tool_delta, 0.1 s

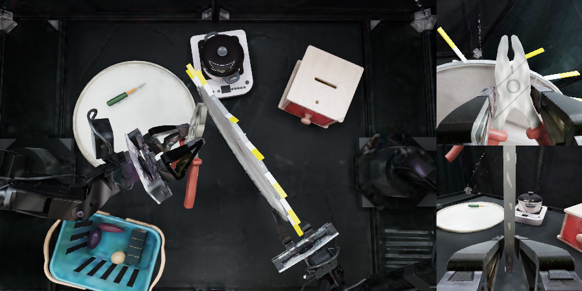R 147 708 -82, -53 15 83, 84 -2 54, 10. L -38 520 61, 84 0 54, 41 -64 -65, 33. Camera 857, 1 100 9, 100 -1 0

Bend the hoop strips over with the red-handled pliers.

R500500500500500500490 L499477499499499474467
